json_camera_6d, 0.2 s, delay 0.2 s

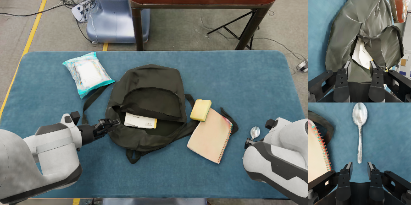R 387 197 747, 1 39 92, 86 46 -20, 32. L -170 98 798, 68 -16 71, 50 -60 -62, 38. Camera 851, -1 -39 -92
{"right": {"position": [0.387, 0.197, 0.747], "rotation": [0.505, -0.795, 0.336, 0.863, 0.463, -0.203], "gripper": 0.032}, "left": {"position": [-0.170, 0.098, 0.798], "rotation": [-0.529, -0.780, 0.333, 0.502, -0.605, -0.619], "gripper": 0.038}}

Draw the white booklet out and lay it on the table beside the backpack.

{"right": {"position": [0.387, 0.197, 0.748], "rotation": [0.505, -0.795, 0.336, 0.863, 0.463, -0.203], "gripper": 0.032}, "left": {"position": [-0.145, 0.087, 0.830], "rotation": [-0.514, -0.786, 0.344, 0.505, -0.602, -0.618], "gripper": 0.037}}
